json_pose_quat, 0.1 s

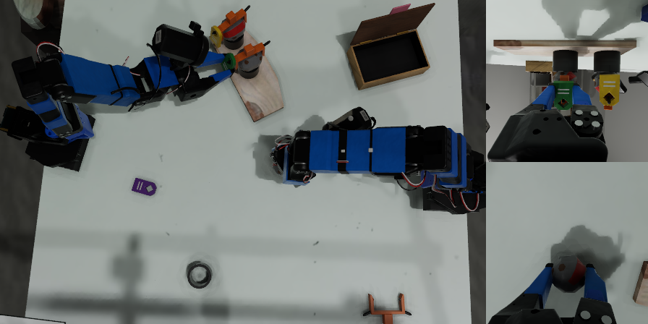R -4 -59 38, -1 2 -100, 79 61 1, 35. L 149 69 68, 45 -80 -40, 87 50 -2, 22. Camera -118 1 722, 16 2 -99, 12 -99 0
{"right": {"position": [-0.004, -0.059, 0.038], "rotation": [0.009, -0.439, -0.898, -0.008], "gripper": 0.035}, "left": {"position": [0.149, 0.069, 0.068], "rotation": [0.471, 0.412, 0.727, -0.282], "gripper": 0.022}}

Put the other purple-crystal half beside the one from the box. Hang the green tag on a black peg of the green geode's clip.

{"right": {"position": [-0.005, -0.062, 0.034], "rotation": [0.008, -0.439, -0.898, -0.006], "gripper": 0.000}, "left": {"gripper": 0.000}}
